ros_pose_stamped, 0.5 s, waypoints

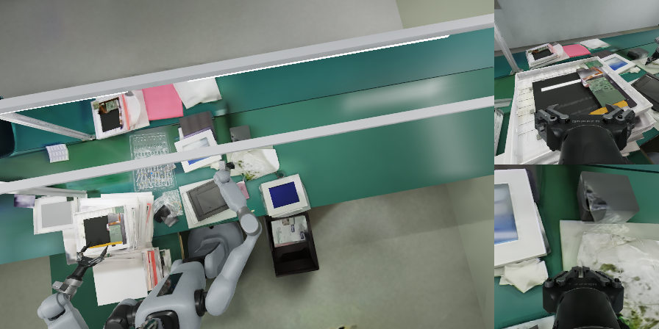R 670 -347 44, 39 -21 -90, -12 -98 17, 9. L 302 466 353, 74 -30 -60, -38 -92 0, 102. Camera 506 -450 1454, 9 -1 -100, -18 -98 -1
right_pose: {position: {x: 0.6701, y: -0.3466, z: 0.0437}, orientation: {x: 0.973, y: -0.043, z: 0.206, w: 0.098}}
right_gripper: {position: 0.0090}
left_pose: {position: {x: 0.3024, y: 0.4657, z: 0.3533}, orientation: {x: 0.876, y: -0.174, z: 0.441, w: 0.086}}
left_gripper: {position: 0.1018}

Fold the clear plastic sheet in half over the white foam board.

right_pose: {position: {x: 0.6695, y: -0.3880, z: 0.1524}, orientation: {x: 0.972, y: -0.050, z: 0.223, w: 0.059}}
right_gripper: {position: 0.0000}
